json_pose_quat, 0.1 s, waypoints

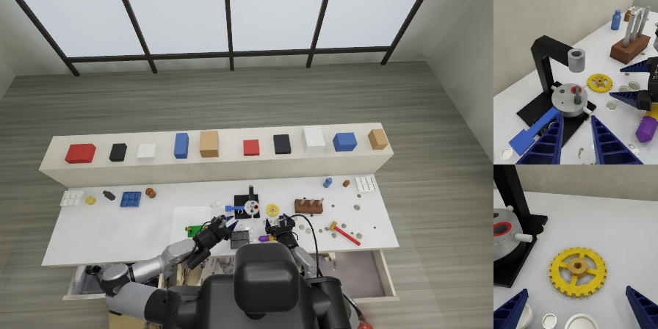R 405 -158 37, 89 19 -42, 21 -98 0, 97. L 361 65 187, 61 -70 -38, -76 -65 0, 30. Camera 31 19 1317, 49 -2 -87, -5 -100 0
{"right": {"position": [0.405, -0.158, 0.037], "rotation": [0.058, -0.837, -0.090, -0.537], "gripper": 0.097}, "left": {"position": [0.361, 0.065, 0.187], "rotation": [0.231, 0.754, -0.347, 0.508], "gripper": 0.030}}

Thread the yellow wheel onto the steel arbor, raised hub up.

{"right": {"position": [0.405, -0.160, 0.034], "rotation": [0.055, -0.839, -0.085, -0.534], "gripper": 0.098}, "left": {"position": [0.362, 0.066, 0.187], "rotation": [0.233, 0.754, -0.347, 0.507]}}
